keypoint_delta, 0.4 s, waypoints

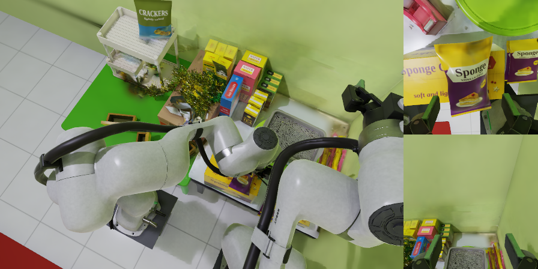R 379 498 305, 39 42 82, 90 0 -43, 91. L 174 1018 273, 1 100 0, 90 -1 -44, 91. Camera 1239, 0 92 39, 100 0 0

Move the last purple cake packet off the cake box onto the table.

R500500500500500500500500500 L504548500494500501502499497
